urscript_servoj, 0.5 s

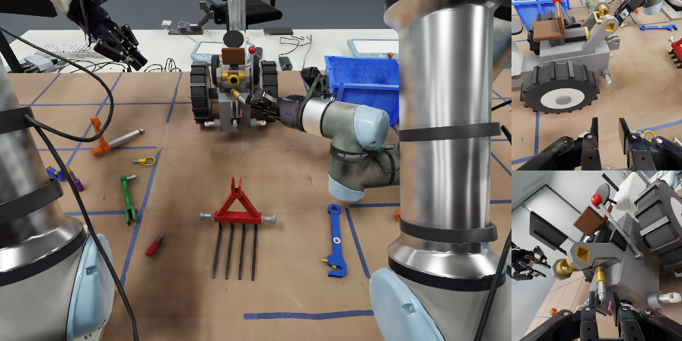R joints 94 -52 135 -246 -51 40, 515 -34 169, 70 68 -22, 31 -57 -76, 22. L joints -74 -117 -79 -99 55 127, 623 255 224, -17 -66 -73, -97 23 3, 26. Camera -127 -1 562, 71 -5 -70, -5 -100 1
servoj([1.6416, -0.9067, 2.3618, -4.3006, -0.8841, 0.7038]) # right
rq_move(191) # right
servoj([-1.2861, -2.0388, -1.3800, -1.7334, 0.9595, 2.2179]) # left
rq_move(179) # left

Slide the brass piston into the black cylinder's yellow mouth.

servoj([1.6953, -0.8628, 2.2885, -4.3016, -0.9469, 0.7314]) # right
rq_move(198) # right
servoj([-1.2861, -2.0371, -1.3804, -1.7333, 0.9595, 2.2174]) # left
